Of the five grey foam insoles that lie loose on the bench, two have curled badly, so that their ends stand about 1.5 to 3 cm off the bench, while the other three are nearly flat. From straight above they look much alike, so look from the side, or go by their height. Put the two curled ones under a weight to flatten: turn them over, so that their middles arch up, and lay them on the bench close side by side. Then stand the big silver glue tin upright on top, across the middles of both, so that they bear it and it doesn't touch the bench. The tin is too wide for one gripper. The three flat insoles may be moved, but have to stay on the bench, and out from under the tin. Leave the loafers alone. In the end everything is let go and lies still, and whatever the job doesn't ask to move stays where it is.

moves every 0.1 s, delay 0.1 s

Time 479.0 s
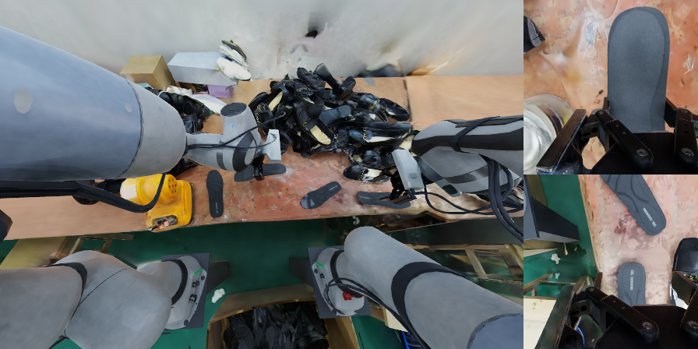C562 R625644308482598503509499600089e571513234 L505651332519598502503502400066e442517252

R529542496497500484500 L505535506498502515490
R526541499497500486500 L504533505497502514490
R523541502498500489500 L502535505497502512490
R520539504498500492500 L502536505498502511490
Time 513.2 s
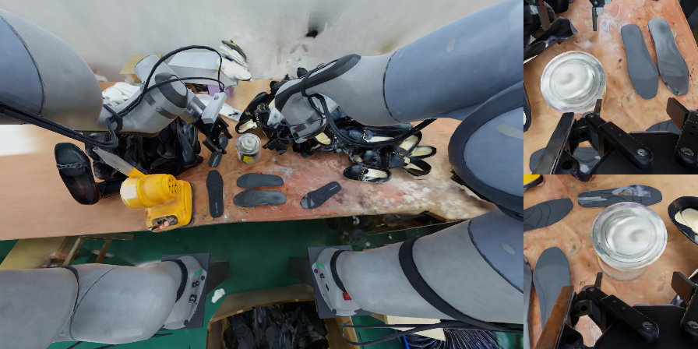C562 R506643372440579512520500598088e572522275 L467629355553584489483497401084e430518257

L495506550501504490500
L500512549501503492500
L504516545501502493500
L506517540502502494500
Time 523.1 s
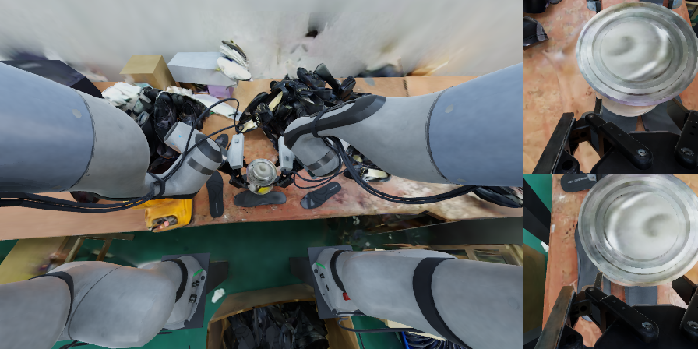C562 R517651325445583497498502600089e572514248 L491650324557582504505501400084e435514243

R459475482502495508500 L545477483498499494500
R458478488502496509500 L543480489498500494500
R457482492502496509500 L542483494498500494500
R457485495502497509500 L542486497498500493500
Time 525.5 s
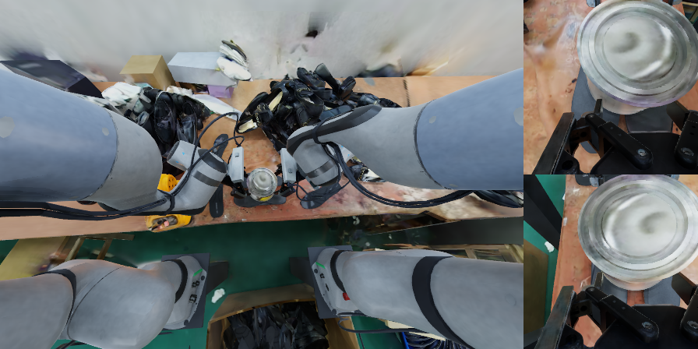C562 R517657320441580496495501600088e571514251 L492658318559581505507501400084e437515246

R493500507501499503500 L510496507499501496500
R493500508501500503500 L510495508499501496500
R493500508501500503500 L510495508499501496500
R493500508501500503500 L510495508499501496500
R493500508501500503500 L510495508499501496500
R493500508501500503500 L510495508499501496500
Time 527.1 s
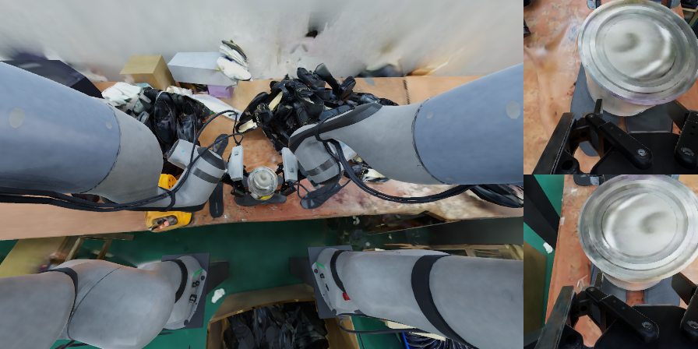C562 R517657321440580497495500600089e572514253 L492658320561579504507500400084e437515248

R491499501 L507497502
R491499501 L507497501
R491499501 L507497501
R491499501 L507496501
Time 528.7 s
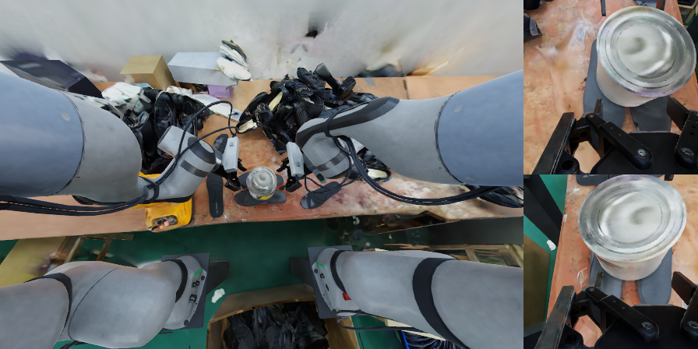C562 R523649324442581494492502600088e573513245 L487647324558582502504499400084e434514239

R522442493503503487500 L477450482500498511500
R522450493503503488500 L478458482500498511500
R521465492502503490500 L480472483500497509500
R521478492501502491500 L482484484500497508500
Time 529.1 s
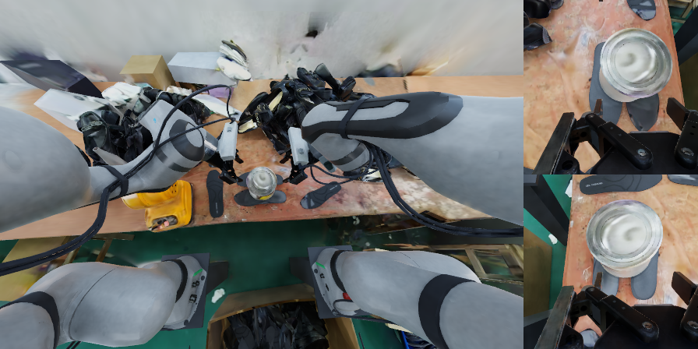C562 R524633324447585496492500600088e574513229 L484631323552585502504500400084e431513225

R519490493501502492500 L485495486500498507500
R518497494500502493500 L486502487500498506500
R516500495500503493500 L487505488500498505500
R515500495500503494500 L487506488500498505500
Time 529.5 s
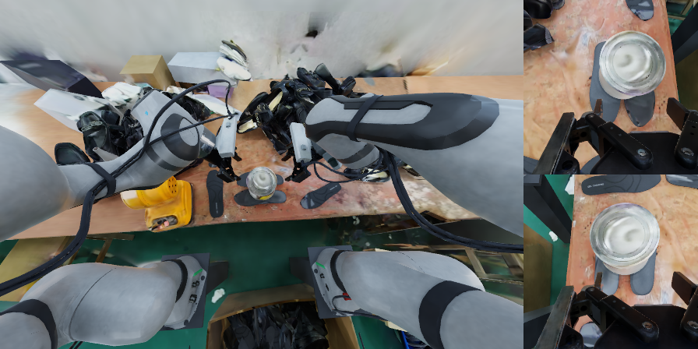C562 R525630324449586496492500600088e574514224 L483629322550586502504500400084e431513220

R515500495500503494500 L487505488500498505500
R514500495501502494500 L488505489500498505500
R514500495501502494500 L488504489500498505500
R514500495501502494500 L488504489500498504500
R515500495501502494500 L488504489500497504500
R515500495501502494500 L488504489500497504500
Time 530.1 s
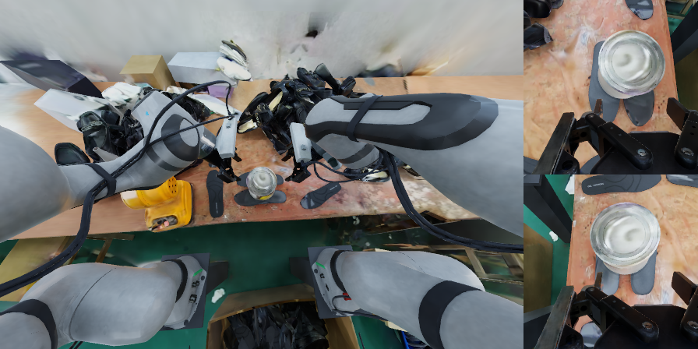C562 R526630323449586496492501600088e574514224 L483629322550587502504500400084e431513220

R513499496501502495500 L488504489500497504500
R512499495501502495500 L488504490500498504500
R511499495501502495500 L488504490500498504500
R511499495501502496500 L489503491501498504500
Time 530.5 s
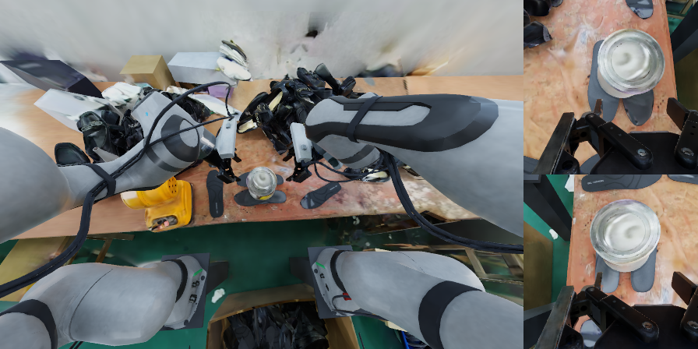C562 R526630324450587496492501600088e573514224 L483629321550587501504499400084e431513220

R511499495501502496500 L491502492501498504500
R511499495501502496500 L492501493501498504500
R511499495501502496500 L492502493501498504500
R511499495501502496500 L491502494501499503500
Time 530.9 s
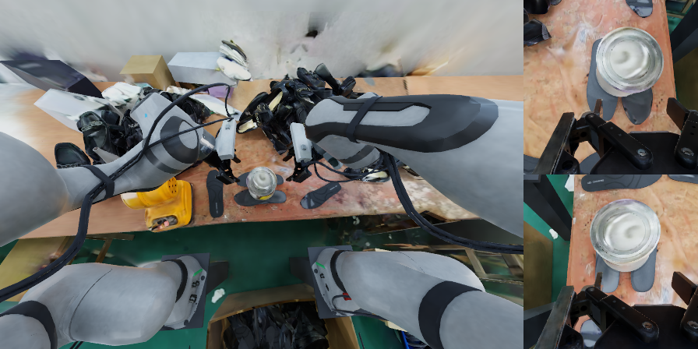C562 R526630324450587496492501600088e573514224 L483629321549587502505499400084e431513219

R511499495501502496500 L491502494501499503500
R511499495501502496500 L491502494501499503500
R509499496501502496500 L491502494501499503500
R506499496501501497500 L491502494501499503500
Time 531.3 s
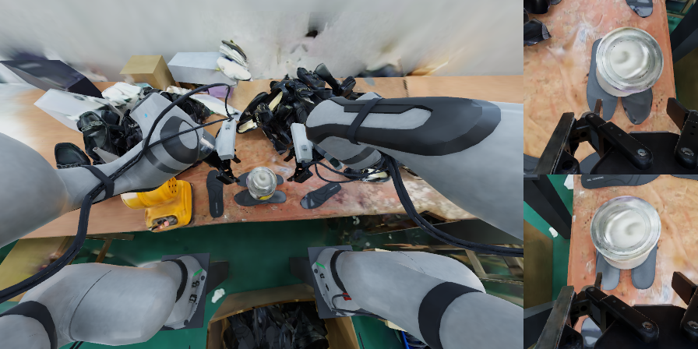C562 R528630323452588496494500600088e573514222 L482629321549587502505499400084e431513218

R503499498 L491502494501499503500
L493502495501499503500
L495501497
L498500499
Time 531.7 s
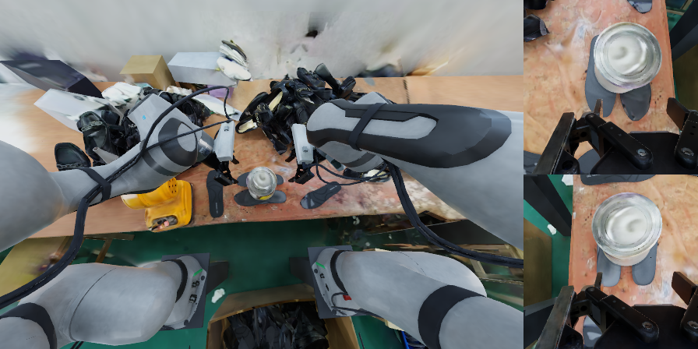C562 R529630322453588497494500600088e573515220 L480630319547588502505499400084e431514217

hold
hold
hold
L500501502
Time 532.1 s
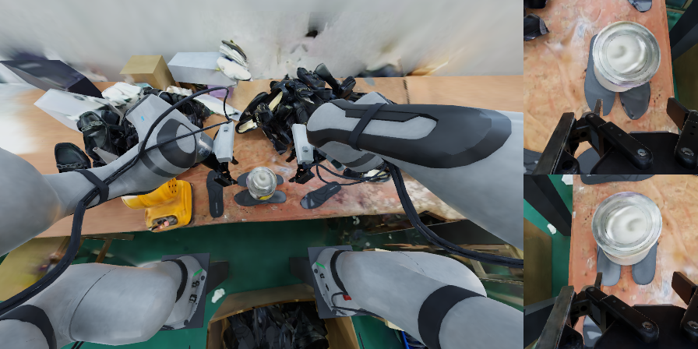C562 R529630322454589497494500600088e573515220 L480630319547588502505500400084e431514216

L500501502
hold
hold
hold
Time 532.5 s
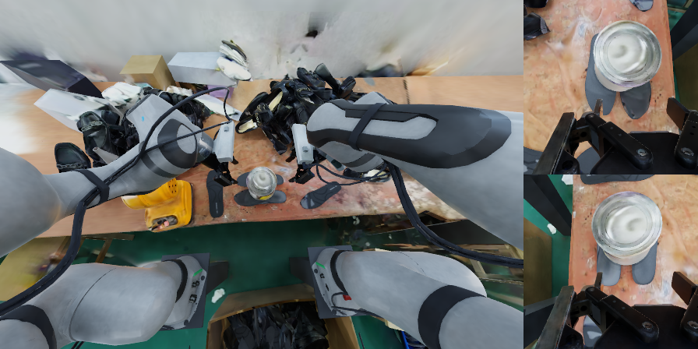C562 R529630322454589497494500600088e573515220 L480630319547588503506500400084e431514216

hold
hold
hold
hold
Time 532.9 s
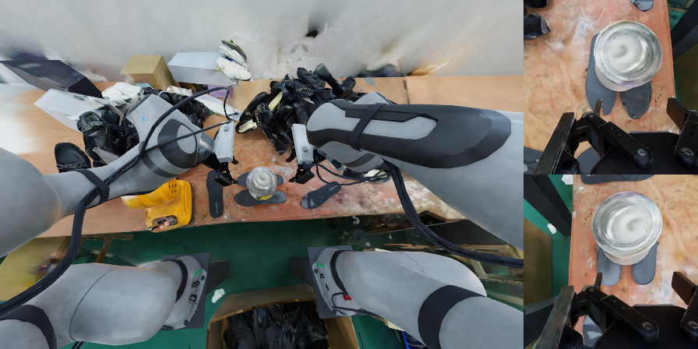C562 R529630322454589497494500600088e573515220 L480630319547588503506500400084e431514216

hold
hold
hold
hold
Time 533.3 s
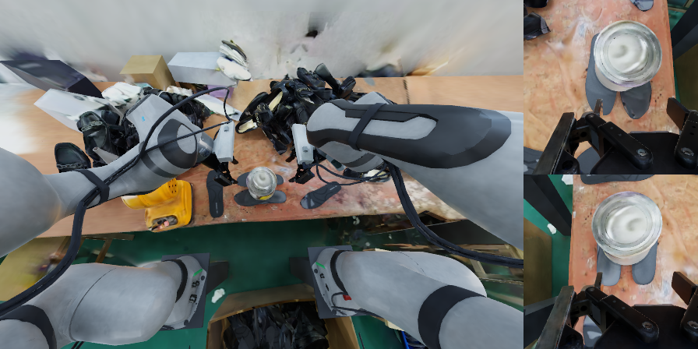C562 R529630322454589497494500600088e573515220 L480630319547588503506500400084e431514216

hold
hold
hold
hold
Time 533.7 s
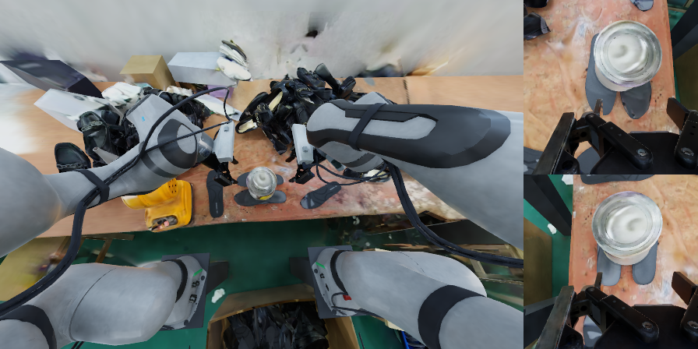C562 R529630322454589497494500600088e573515220 L480630319547588503506500400084e431514216

done
